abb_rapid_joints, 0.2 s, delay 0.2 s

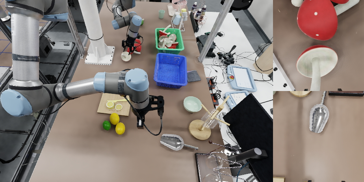R joints 101 -96 110 -107 131 -8, 434 -835 332, 10 -6 -99, -1 -100 5, 52. L joints -21 -143 -88 -87 -123 -141, 273 -76 116, -30 -14 -94, 87 -44 -21, 52. Camera 420 -1130 1011, -3 57 -82, 100 6 1
T_ROB_R: MoveAbsJ [100.7,-95.5,110.4,-106.6,131.5,-8.4], vmax, fine, tool0;
T_ROB_R: g_MoveTo 52.2;
T_ROB_L: MoveAbsJ [-21.5,-143.4,-87.9,-86.8,-122.9,-141.4], vmax, fine, tool0;
T_ROB_L: g_MoveTo 51.8;

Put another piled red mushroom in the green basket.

T_ROB_R: g_MoveTo 51.8;
T_ROB_L: MoveAbsJ [-21.0,-143.5,-87.6,-87.3,-122.9,-142.5], vmax, fine, tool0;
T_ROB_L: g_MoveTo 52.3;
